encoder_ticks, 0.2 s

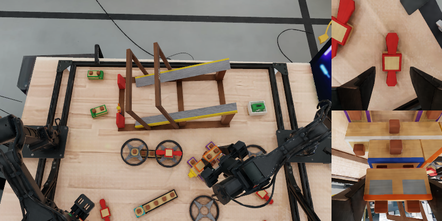R joints 32 97 56 -40 45 -102, -54 -136 103, 54 46 -70, -64 77 1, 63. L joints -63 104 65 -51 0 -25, -278 319 53, 0 0 -100, -80 61 0, 45. Camera -289 24 1029, 40 0 -92, 2 -100 1
2411,3151,2682,1596,2565,882,63,1332,3231,2792,1467,2048,1761,45

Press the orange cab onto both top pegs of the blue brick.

2411,3154,2674,1607,2565,884,45,1332,3231,2792,1467,2048,1761,45
